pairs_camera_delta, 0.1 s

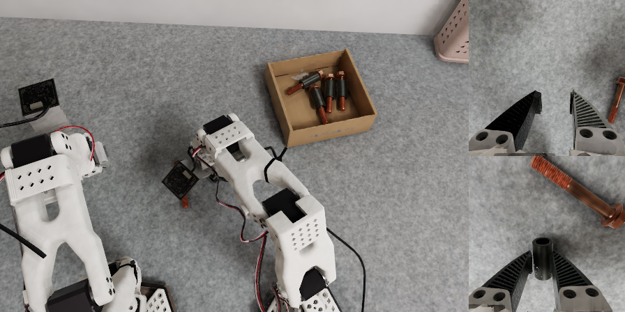R -29 20 581, -3 37 93, -71 -66 25, 17. L -193 11 471, -14 12 98, 92 -35 17, 27. Camera 557, 2 -40 -92

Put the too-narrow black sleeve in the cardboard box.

R: position x=+0 y=-2 z=-2 grip=-17 | L: position x=+0 y=+0 z=+0 rotation rx=+0.0 ry=+0.0 rz=+0.0 grip=+1
